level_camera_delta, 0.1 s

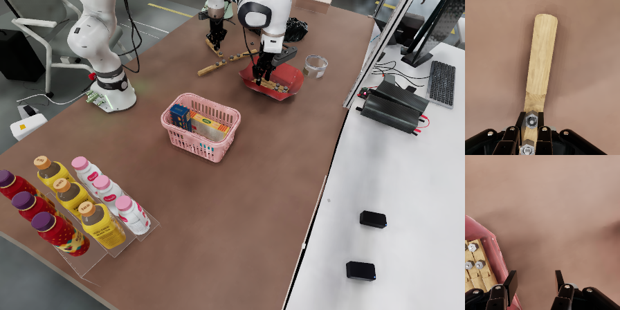R 174 673 906, -1 100 0, -74 -1 -67, 50. L -41 812 1389, 3 100 -1, 79 -2 62, 19. Camera 852, 5 80 59, 100 -6 0

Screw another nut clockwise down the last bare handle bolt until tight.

R500500500500500500501 L502507504503568501481
